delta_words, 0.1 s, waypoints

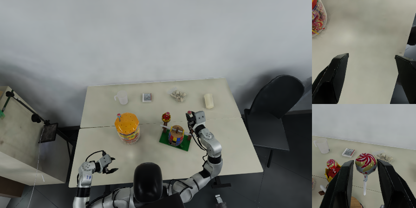R 183 804 489, -35 20 91, 93 3 35, 26. L -235 1023 282, 70 64 32, 43 -1 -90, 56. Camera 1159, 0 82 57, 100 0 0

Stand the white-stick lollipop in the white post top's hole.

R right 20 down 13 near 1 cw 4 tipright 1 close 26 L right 1 up 1 tipaway 0 open 1
